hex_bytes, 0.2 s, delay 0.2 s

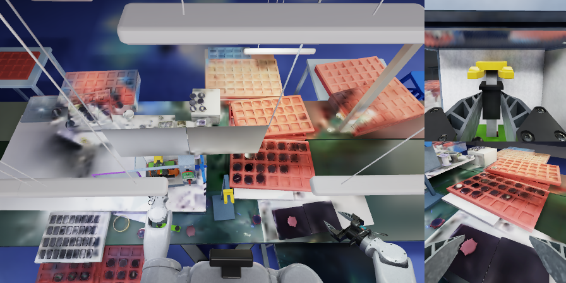R 555 1070 218, -40 57 72, 87 -1 49, 82. L -239 1021 473, -10 -9 99, 99 0 10, 20. Camera 1284, 1 87 49, 100 -1 0

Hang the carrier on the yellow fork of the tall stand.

9BA60B8B88FE7FF7526638028007F7800800800FE7
